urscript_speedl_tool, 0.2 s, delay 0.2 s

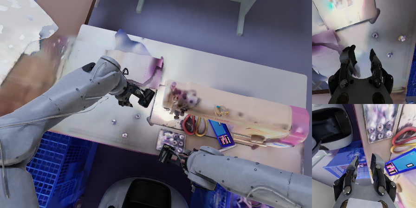R 163 817 -32, -3 100 3, 40 -2 91, 36. L -59 839 219, 33 94 -10, -46 6 -89, 38. Camera 916, 5 97 24, 100 -5 0

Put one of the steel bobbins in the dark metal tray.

speedl(in_tool([-0.100, 0.011, -0.065, 0.00, 0.27, 0.25]), a=5) # right
rq_move(149) # right
speedl(in_tool([0.029, 0.040, 0.082, -0.01, 0.03, 0.06]), a=5) # left
rq_move(166) # left
